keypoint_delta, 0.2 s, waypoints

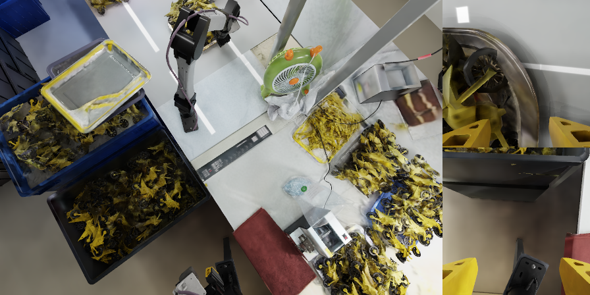R -68 706 -294, -25 91 32, 78 0 63, 63. L -13 914 742, -14 88 45, 54 45 -71, 43. Camera 955, 0 98 18, 100 0 0

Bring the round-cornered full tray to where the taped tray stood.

R499501500498501498506500503 L494518496501503486497503496
